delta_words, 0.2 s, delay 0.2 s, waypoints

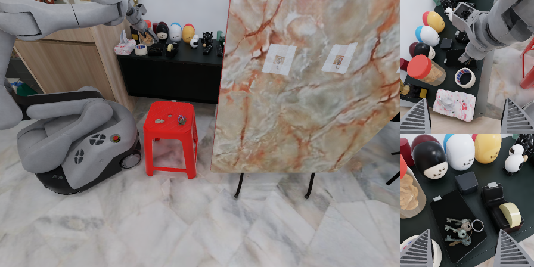R -323 528 1389, 31 79 52, 86 0 -51, 103. L -545 333 1310, 43 84 31, 11 29 -95, 119. Camera 801, 3 73 68, 100 -4 0

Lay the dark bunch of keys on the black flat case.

R left 1 up 4 away 2 tipaway 0 open 2
